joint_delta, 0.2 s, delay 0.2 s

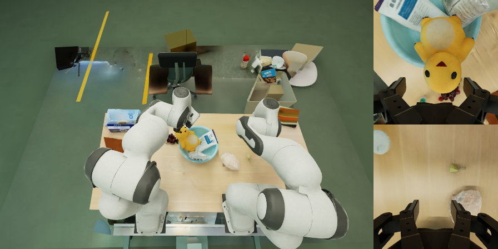R joints -4 -29 -6 -160 -4 131 41, 347 -311 219, 0 0 -100, -100 5 0, 48. L joints -9 -10 -15 -143 -4 135 61, 414 62 215, 1 -1 -100, -79 61 -1, 85. Camera -111 44 1237, 46 0 -89, -1 -100 0

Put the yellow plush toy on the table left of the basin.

R500500500500500500500499 L510487502480502499520501
